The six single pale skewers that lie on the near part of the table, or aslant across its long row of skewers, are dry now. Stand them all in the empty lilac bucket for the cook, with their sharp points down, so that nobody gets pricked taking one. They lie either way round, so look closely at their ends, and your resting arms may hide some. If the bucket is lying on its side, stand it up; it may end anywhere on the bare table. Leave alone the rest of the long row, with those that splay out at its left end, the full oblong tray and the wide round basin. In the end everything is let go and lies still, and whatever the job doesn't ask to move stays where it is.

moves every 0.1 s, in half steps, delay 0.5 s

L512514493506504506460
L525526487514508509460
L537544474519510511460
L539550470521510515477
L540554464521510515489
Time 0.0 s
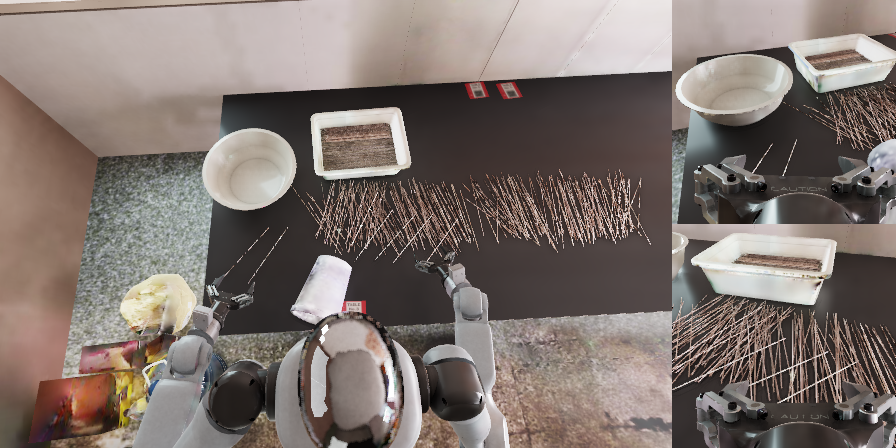C568 R582808348477559577595497531101e590753200 L420773312518558579597503476101e402701165

L540550466523512515500
L538552462523512515500
L538552462523512513500
L538552460523514513500
L536550460523514515500
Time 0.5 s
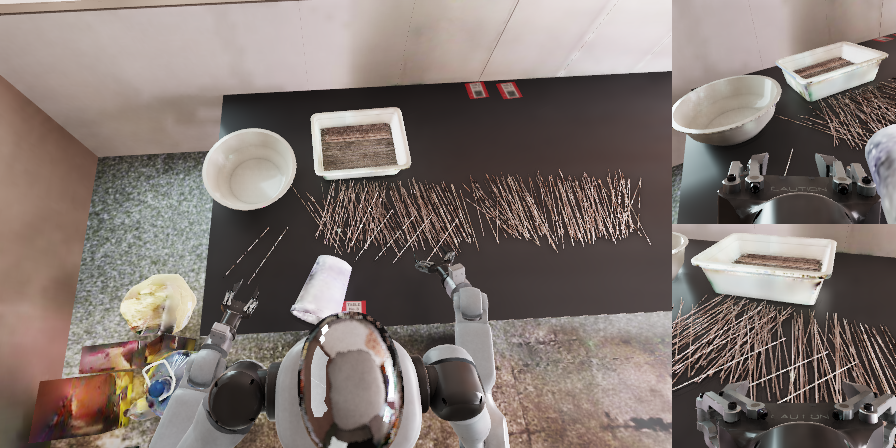C568 R582808348477559577595497531101e590753200 L429780308519544588592522469052e406703163

L534552458523514515500
L536550460523514513500
L534552460523514513500
L534552460523514513500e515548517
L517536475512508507500e481522521
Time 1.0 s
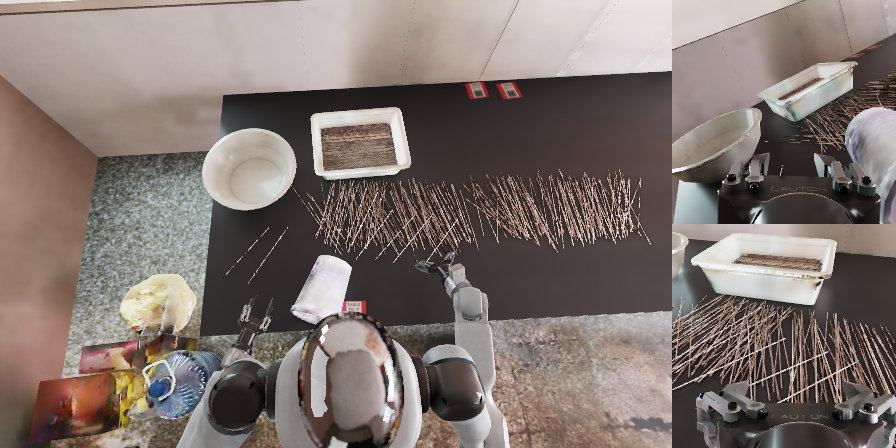C568 R582808348477559577595497531101e590753200 L440789300526528592584540464051e412710161

L519532479510510506500
L527528479514512509500
L527534477512512507500
L515522483506506504500e456510534
L514518491506506504500
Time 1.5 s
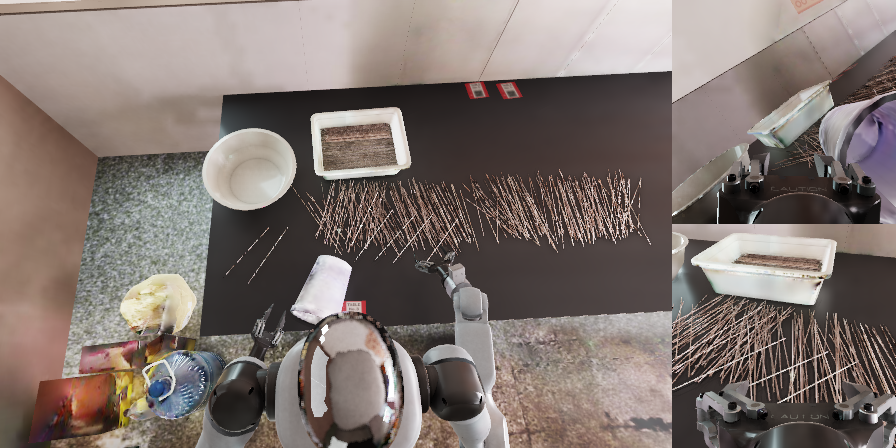C568 R582808348477559577595497531101e590753200 L449800290536511593573558465051e419722163

L520516493506508504500
L512516497506504504500e477516529
L510514496506504504500e466510534
L514514493504506504500
L512512495502504502500
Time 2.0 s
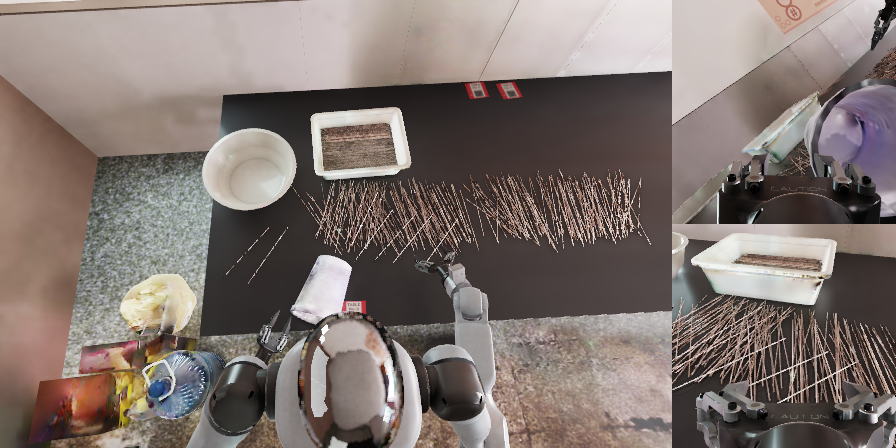C568 R582808348477559577595497531101e590753200 L455804287544503590567566466051e410727171

L510510498504502502500e473508529
L510510498506502502500e466510538
L508510496
L504506496
Le488498509
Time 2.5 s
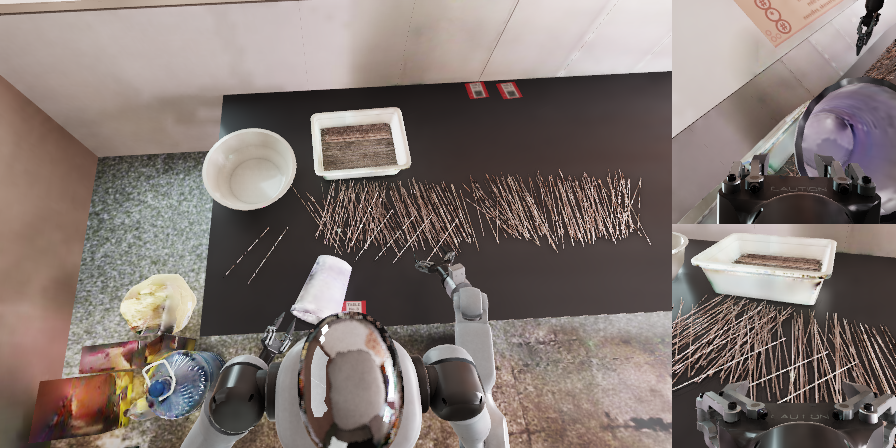C568 R582808348477559577595497531101e590753200 L458807286547500588564569466051e406730176

Le488498509
hold
hold
hold
hold
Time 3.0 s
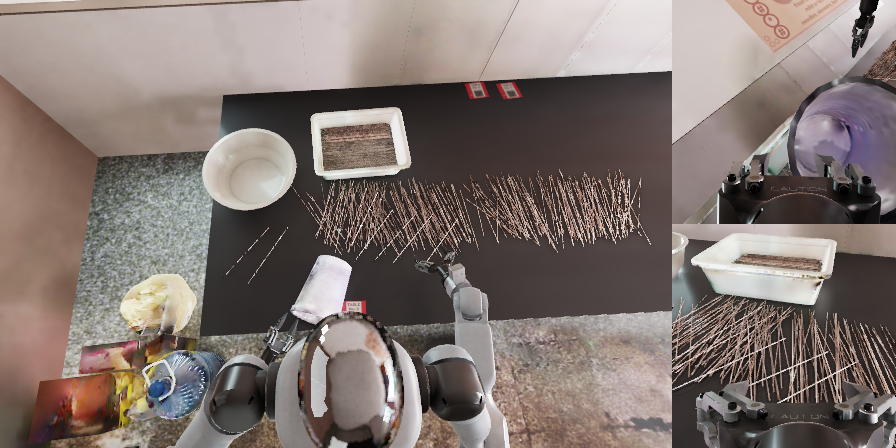C568 R582808348477559577595497531101e590753200 L459808286547498588563571468051e403731180

hold
L504500510500502500500
L509500520500504500500
L516498535e476508535
L522496541e474510539
L519496527
L517498519
L515500521e487506523
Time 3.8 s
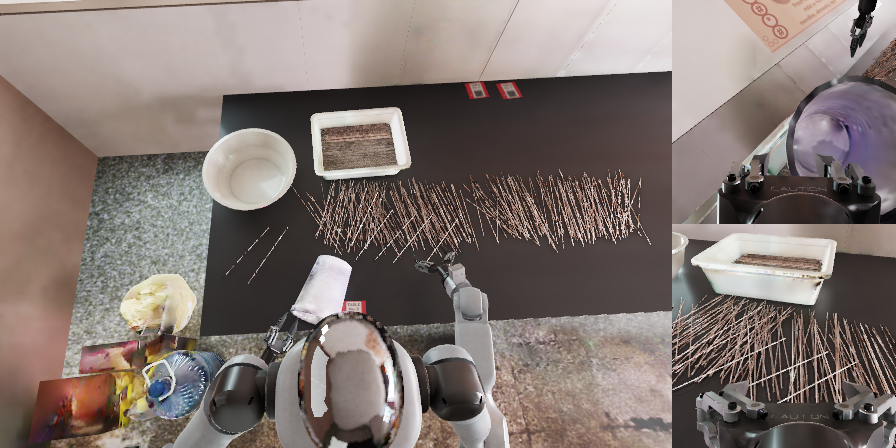C568 R582808348477559577595497531101e590753200 L460809288549498587562571467051e401732183

L515496525e485506527
L511498516
L509500512
L507500512
L509498514e487502519
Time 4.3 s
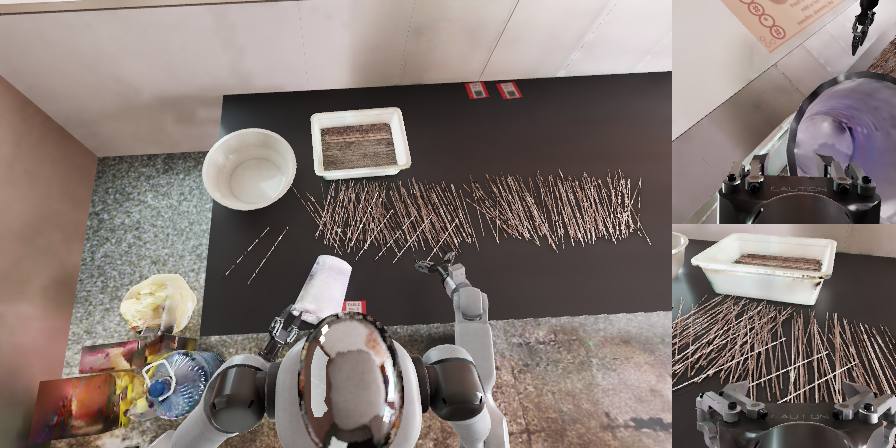C568 R582808348477559577595497531101e590753200 L464809295549498587562571467051e398734188

L509498512e485502523
L506498508
L504500506500500500481
L504500508498500502481
L504498506500500500460
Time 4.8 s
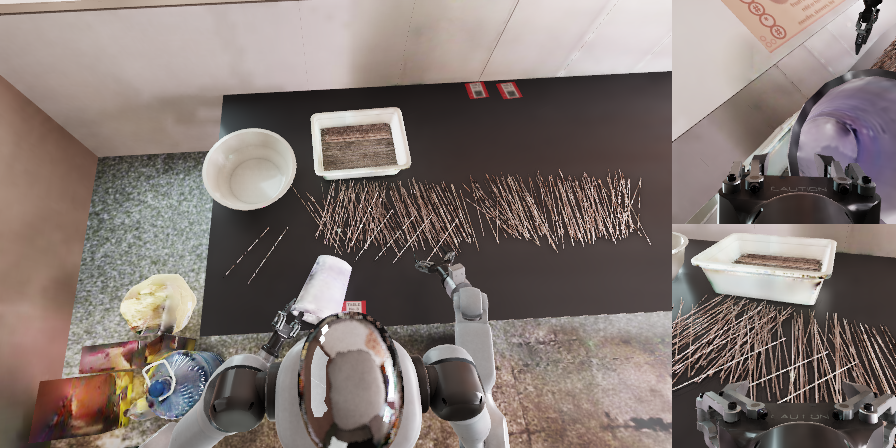C568 R582808348477559577595497531101e590753200 L466809299549498587562571467051e397736192

L502496502500500500464e492500510
L500500500500500500476e492498508
L500500500500500500489
L500500500500500500489
L500500500500500500489
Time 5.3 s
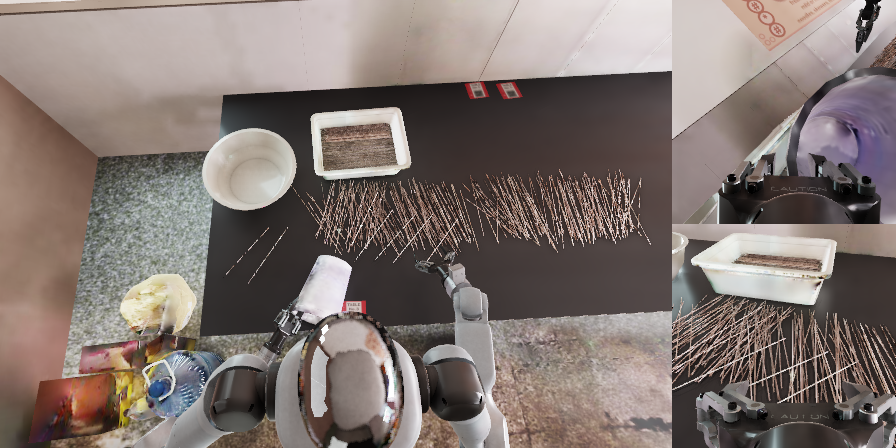C568 R582808348477559577595497531101e590753200 L468808301549498587562571466025e395737195

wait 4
L517480519494510502490
L532462539486518505490
L547438558482526507490
L555428563480528507490
L553430560480526511490
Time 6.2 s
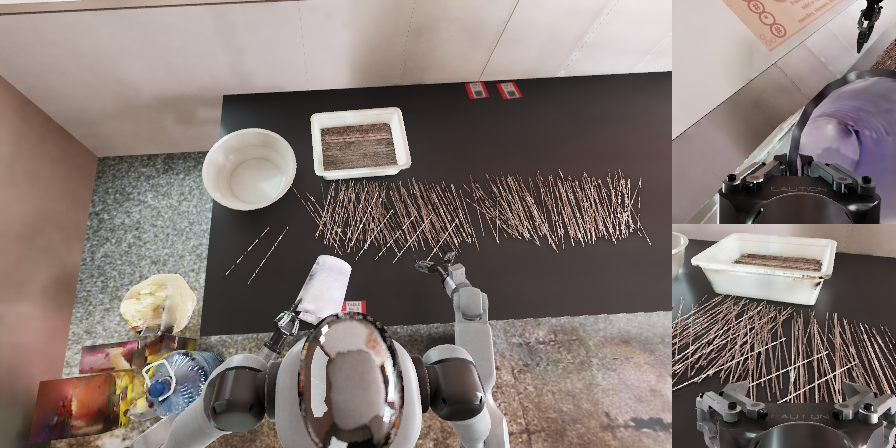C568 R582808348477559577595497531101e590753200 L468808301549499587562571466012e392735197

L549436552480524511490
L548442546479524513490
L546446546479522515490
L544448542477522515490
L542452540477522517490
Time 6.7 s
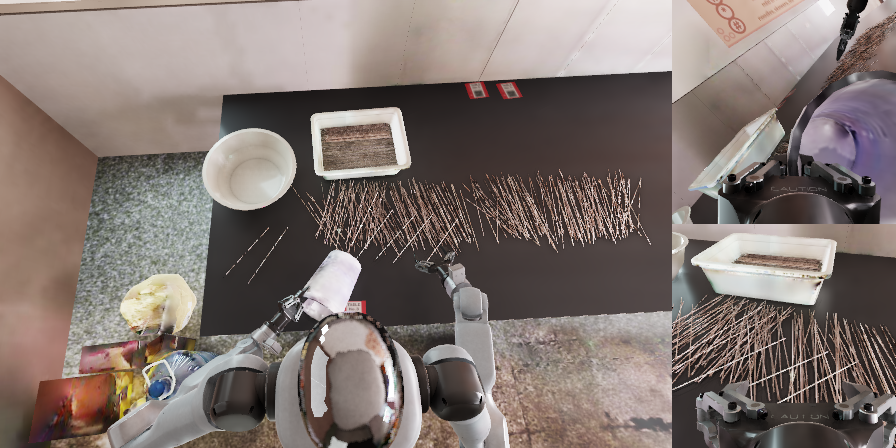C568 R582808348477559577595497531101e590753200 L477800313564520574546567441013e382727207

L538456538477520519490
L536460538479518519490
L536466532479518521490
L534472532477516521490
L531478531477516523490
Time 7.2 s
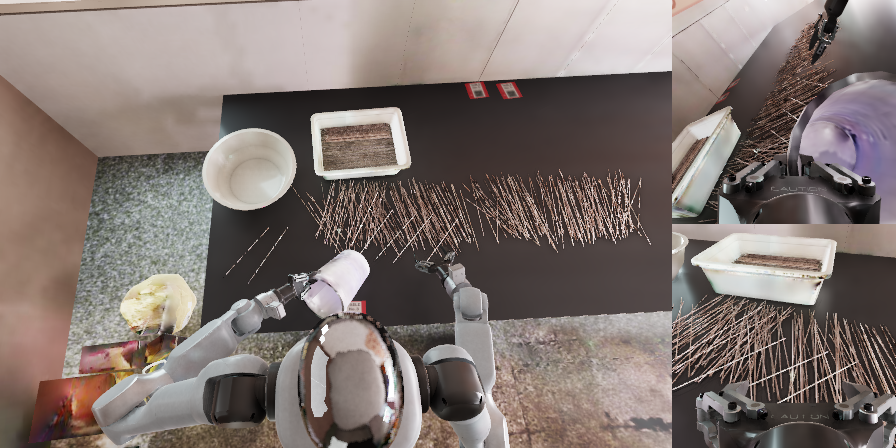C568 R582808348477559577595497531101e590753200 L487792323571547551522555419013e377725222

L527488531479516525490
L525494531479514525490
L525502527479512527490
L525512525479512529490
L525518525481514529490
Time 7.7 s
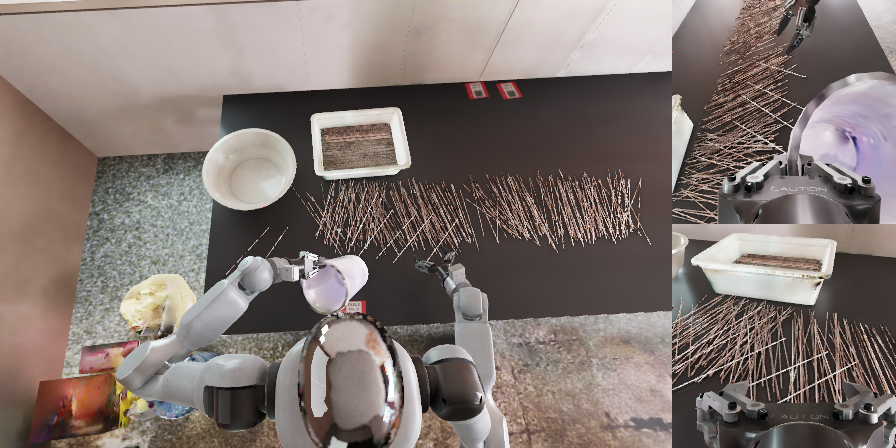C568 R582808348477559577595497531101e590753200 L494788331564572527498536407013e383733245

L521528523483512529490
L517530521487508527490
L515528513489506521490
L511522512493506516490e529460559
L506518510495504514490e520456551
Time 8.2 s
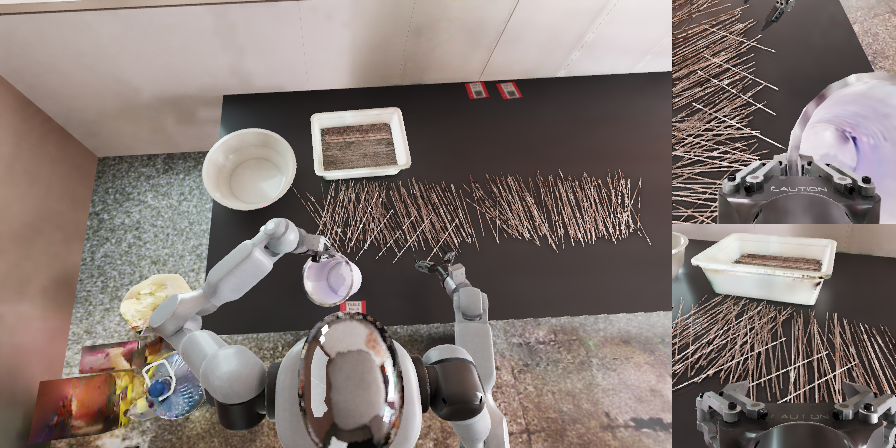C568 R582808348477559577595497531101e590753200 L500790336545589504479515403013e395734274

L504514508497504512490
L506512504494502508490
L506508504496502506490
L504508506496502506490e511466529
L504510506496502508490e512458533
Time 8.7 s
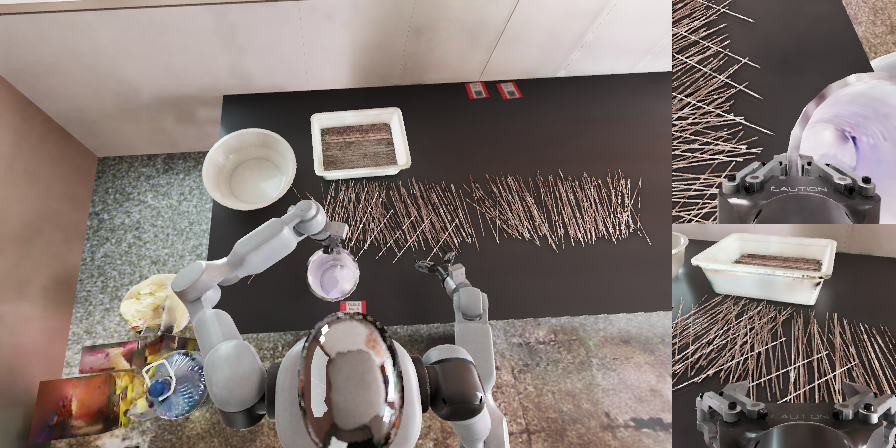C568 R582808348477559577595497531101e590753200 L502797340527596495472503404013e407728293

L500512504498502508490
L502508502
L500504498
L500504496
L500504496
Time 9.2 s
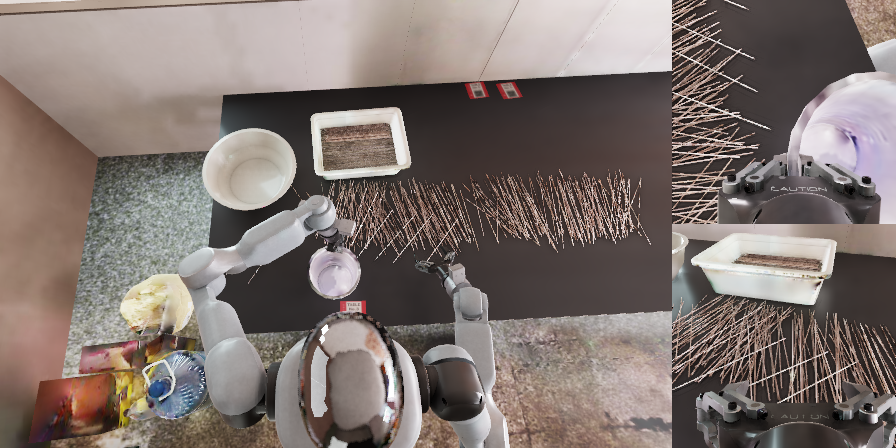C568 R582808348477559577595497531101e590753200 L504799341520597491469497405013e411723299

L500504496
L500502496
L500502496
L500502496
L500502496498500500528
L500502496498500500528
L500502498498500500524
L502498502500500500508
L502498502
L500498502
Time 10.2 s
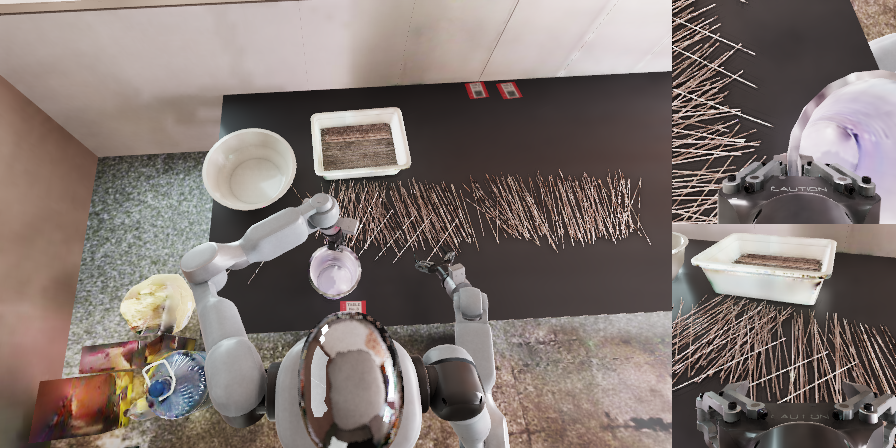C568 R582808348477559577595497531101e590753200 L504800342519598491469497405016e412721302

hold
hold
R511510514496506502460 L498478504500500496500
R523520525492512502460 L494456506500502494500
R532526539488516505460 L484438511500502492500
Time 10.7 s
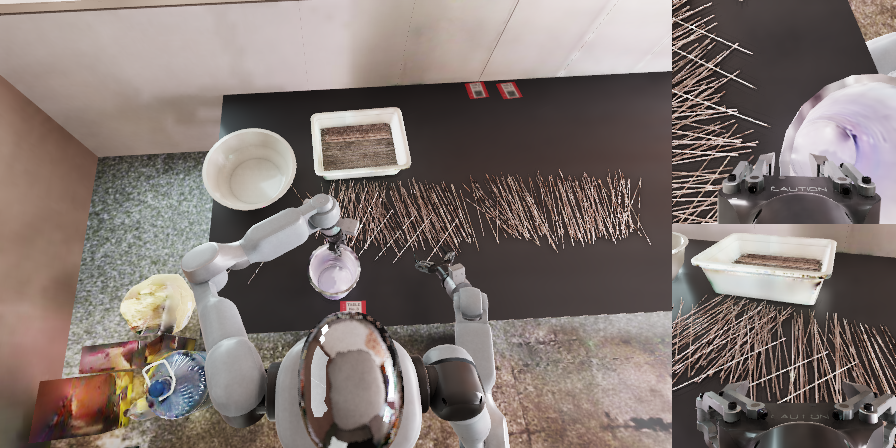C568 R582808348477559577595497531101e590754201 L504801341518598490469496405039e412720302

R536532542486518505460 L480434507500502492500e464444504
R540532546484520505460 L464444508500502492500e452438494
R538532544484520507470e505520564 L448454508502502494500
R540530546484520505485e511514566 L438472503500500494500
R544534544484520503495 L438472501500498492500
R542532546484520505500e617448571 L434480503500498494481e446456469
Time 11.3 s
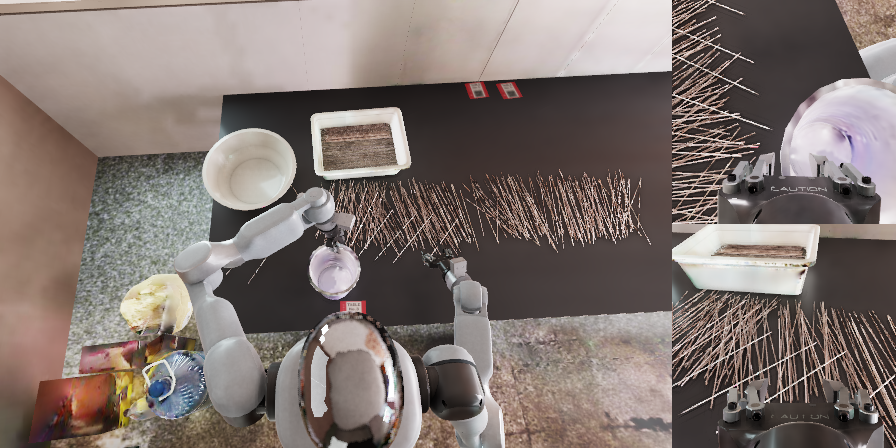C568 R588813354484565574598501520050e591757208 L502790342524596488468496405039e407716300

R546538538480520501500e610442579 L434486501500498496481e450450468
R548536538480520499500 L428494501500498498486
R542534540480520503500 L430498497498498496495
R548532542480524503500e545460594 L432500497498498496500
R554530541480524501500 L434500501500496496500e464474464
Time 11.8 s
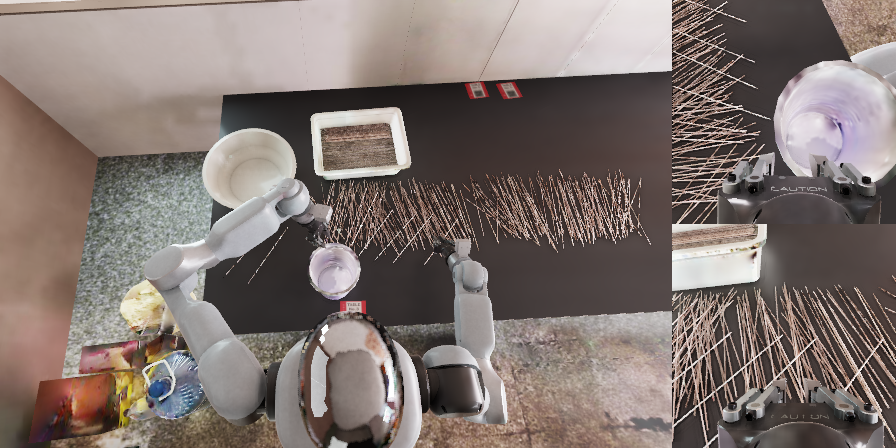C568 R598821365493574567600510500020e599756225 L488781343530594488467499406035e395707295

R552528542478524501500 L434500501500496496500e466472464
R552528542476526501500e513462606 L430500501500496498500
R558524543478528499500 L434502497498496496500
R556524539480528501500 L440502499
R535516522486518501500e497470568 L460504500
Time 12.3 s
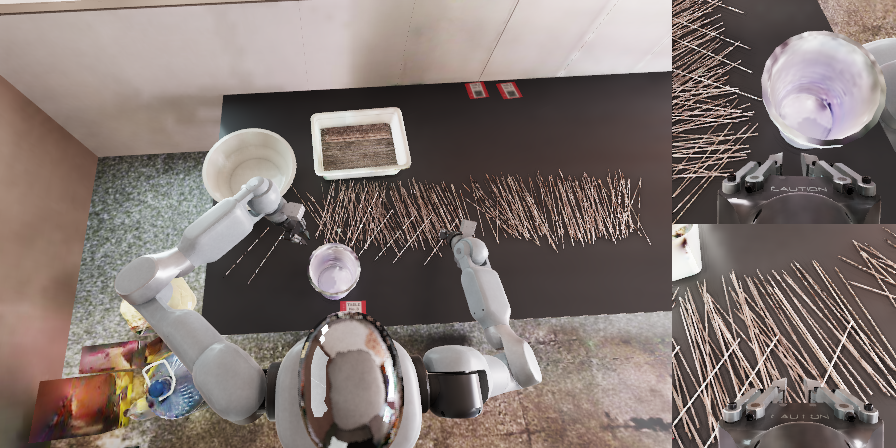C568 R610830375503585553597510478020e614746247 L471779343534593488468499405021e385700286

R535512518488516499500 L468502500502498498500
R535514516488518499500 L468500498e485480481
R527512519490518500500 L466500500500496498500e487478483
R523510513492512500500 L474502501
R520510509492510500500e488478543 L476504499
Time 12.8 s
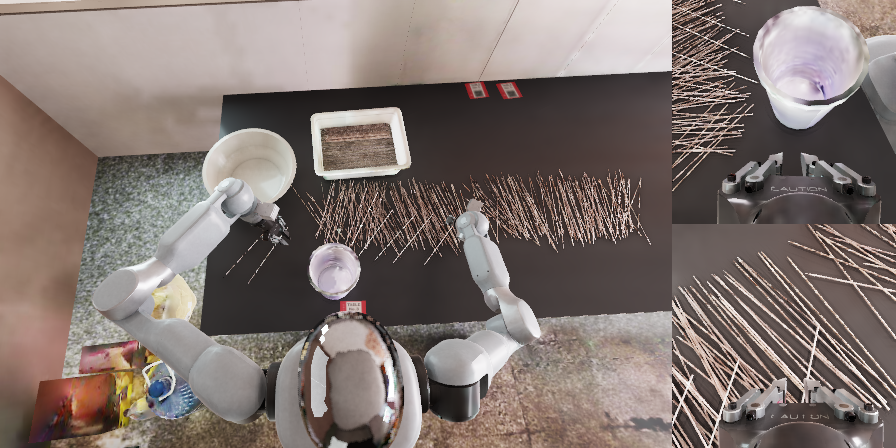C568 R620836383510593535589507455020e614739269 L456779343536592488470500404021e378696278

R516508507494510498500 L480502499
R516506507496508498500 L482502499
R510508506496508500500 L484502499500498498500
R512508503496508500500e487482531 L484502497e494482492
R510506506496508500500e488478533 L482502499e496480494
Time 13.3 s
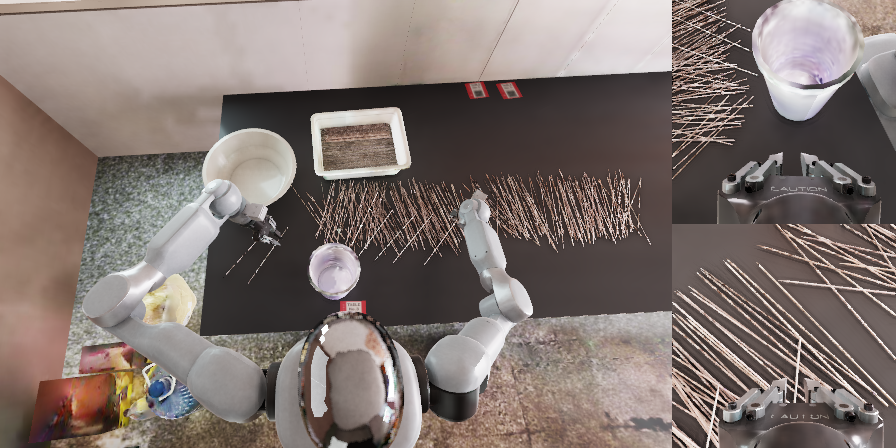C568 R626839386513596525583503444020e610735281 L450779343538592489471501404021e376693274

R516504505496506496500 L484502499
R510502504 L490502498
L496502500
R504500500
hold
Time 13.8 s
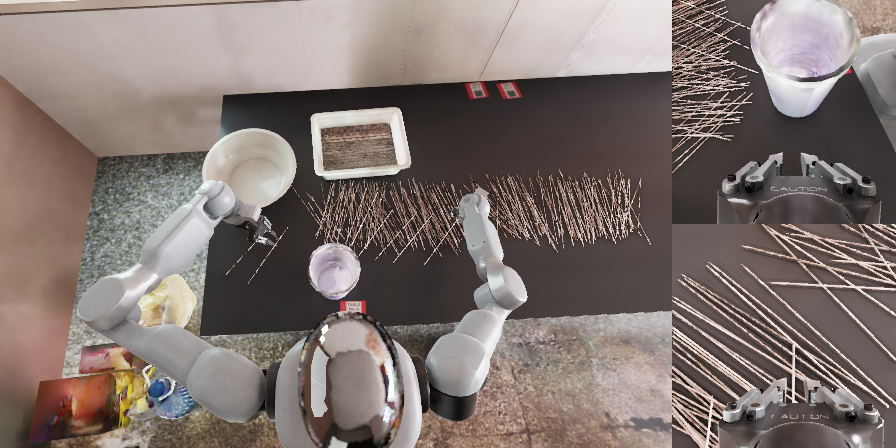C568 R629841387515597521579501438020e607733288 L447779343539591490472501404021e375692272

hold
hold
hold
R496502502
R494504504500498500500
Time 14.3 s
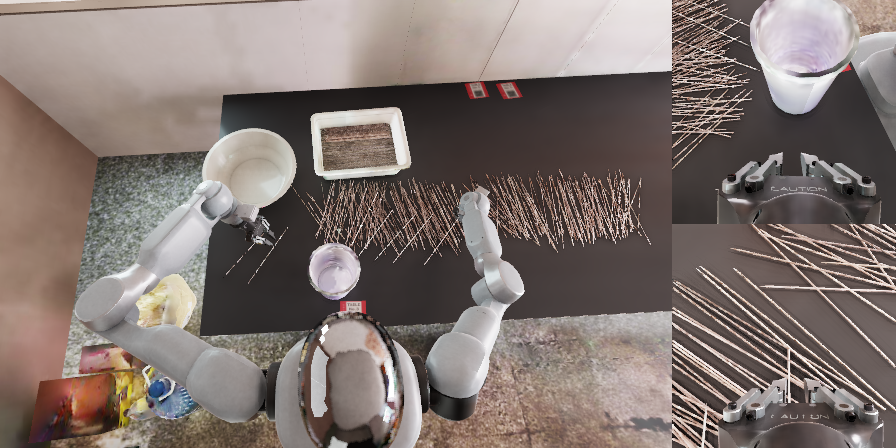C568 R630842388516597519578500437020e605731291 L446779343539592490472501404021e375691272

R492508504
R494512502
R494510500
R496508500e502488508
R498506500e504486508
R508504498
R506506498
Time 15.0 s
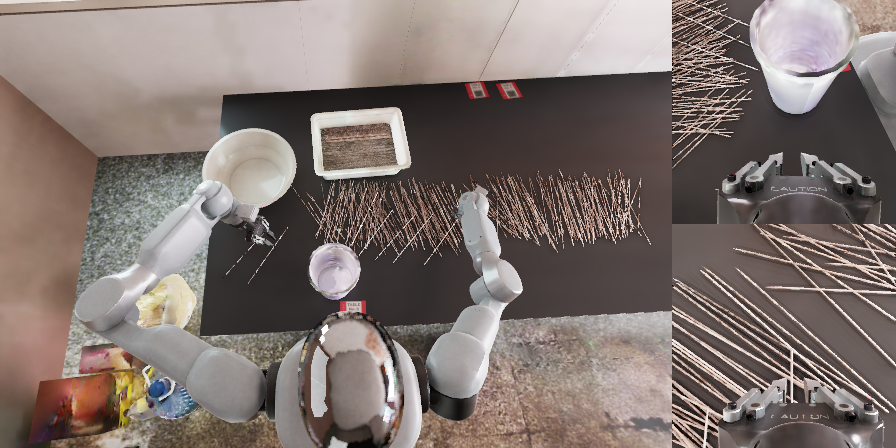C568 R629843389516597520578499438020e604731292 L445780343539592490472501404021e375691272

R500506500
R496508500
R500500500
R500500500
hold
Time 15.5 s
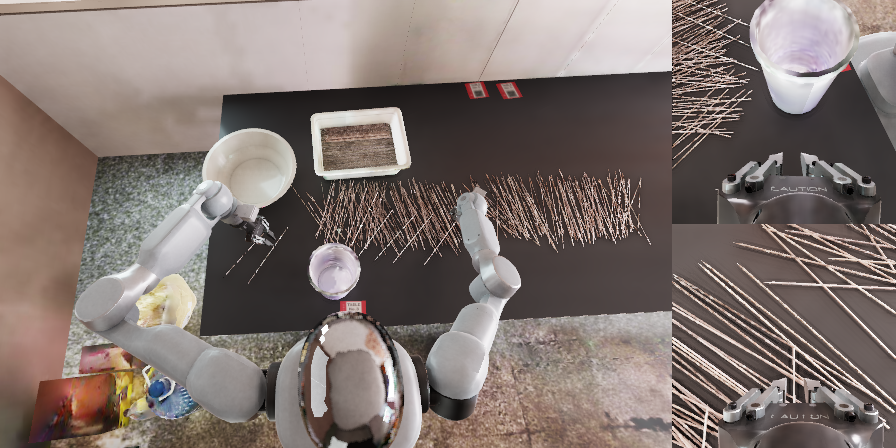C568 R629845388516597520578499438020e604730294 L445780343539592490472501404021e375691272

hold
R496506500500500500489
R496510500500500500489
R496510498500500500483
R494510498500500502489
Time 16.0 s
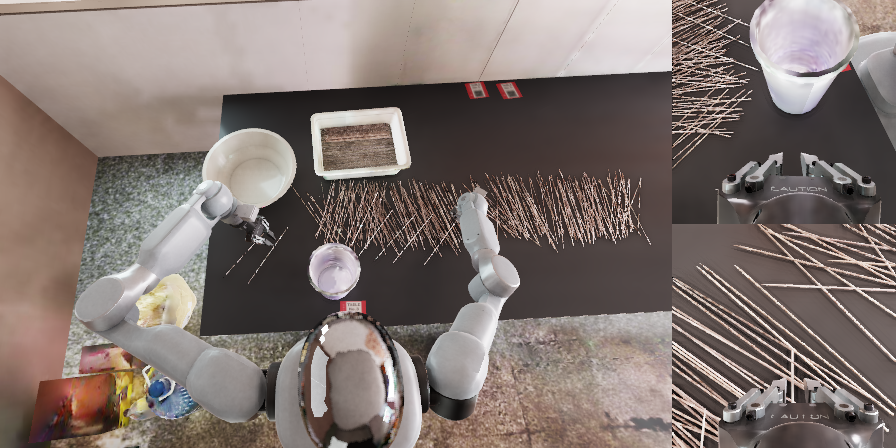C568 R629845389517597520578499437020e603730294 L445780343539592490472501404021e375691272

R492508496
R494508496
R494484494
R494460494
R478448501504496502500e555474469
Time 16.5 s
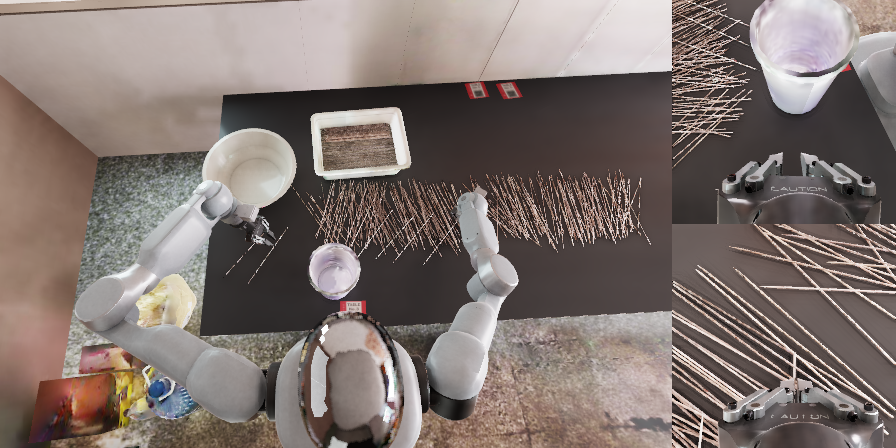C568 R630845390517596520578500437001e603730294 L445780343539592490472501404021e375691272

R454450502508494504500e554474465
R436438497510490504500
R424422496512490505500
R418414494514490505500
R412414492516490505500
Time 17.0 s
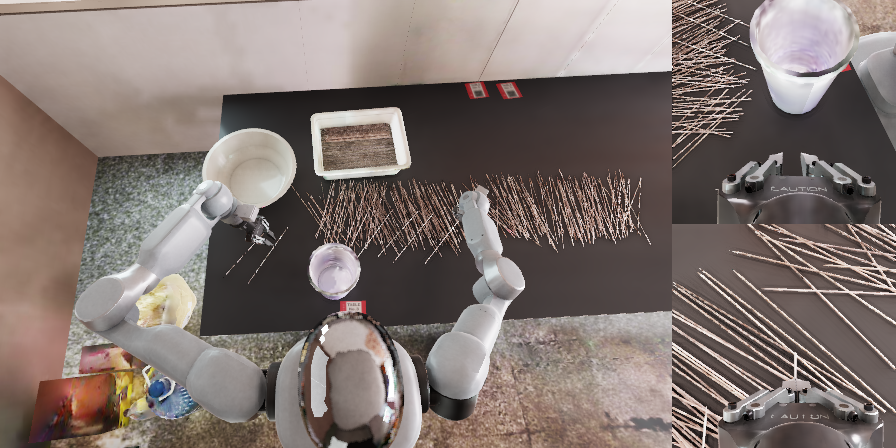C568 R629839389516596521577501436001e609728290 L445780343539592490472501404021e375691272

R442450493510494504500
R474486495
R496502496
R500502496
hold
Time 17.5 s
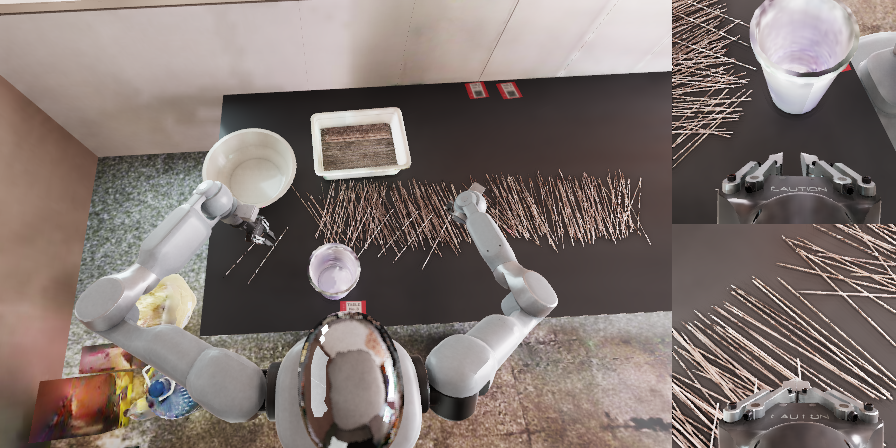C568 R613820388512594532581509442000e621722280 L445780343539592490472501404021e375691272

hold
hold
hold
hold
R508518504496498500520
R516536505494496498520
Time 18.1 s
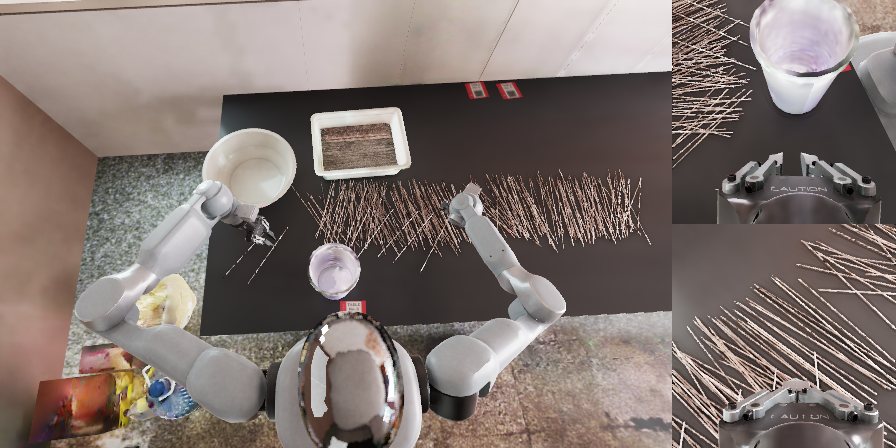C568 R610818387511593534582511443000e623721278 L445780343539592490472501404021e375691272

R524552509490496496516
R528558509488496497505
R520536507494498498500
R522532503494498498500
R518536505492496498500e478492535
R518538505492498498500e476490539
R518518505
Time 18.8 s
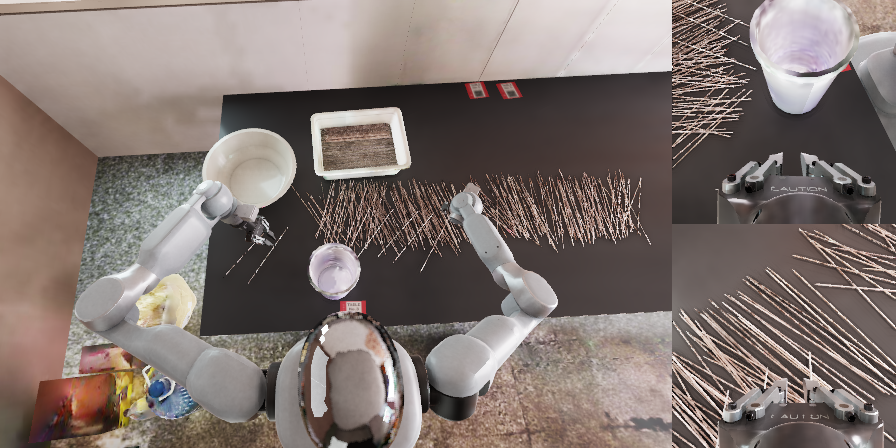C568 R613827388511595528584507446018e619723282 L445780343539592490472501404021e375691272

R514516501498498496500
R508518502
R504518502496498498500
R508516502e487490523
R506512504e489488521
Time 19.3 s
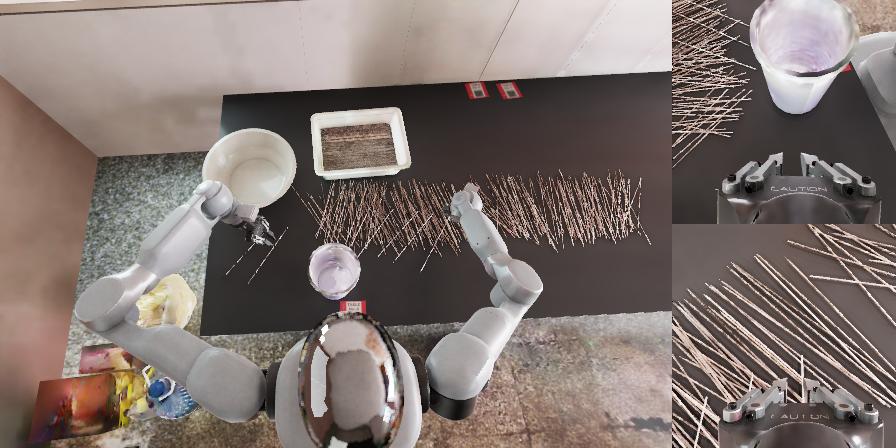C568 R617835389511597524584503447018e613723289 L445780343539592490472501404021e375691272

R512510501498498498500
R506512502
R504510504
R504506502
hold
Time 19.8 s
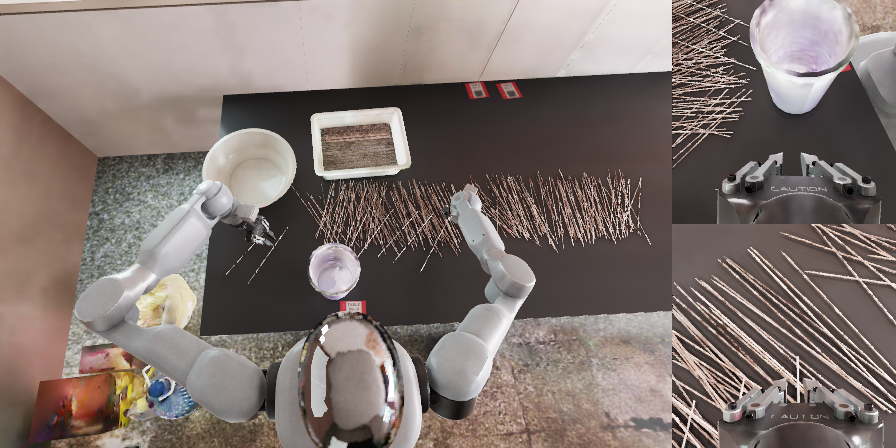C568 R618839389512597522585501448018e611724292 L445780343539592490472501404021e375691272

hold
hold
hold
hold
hold
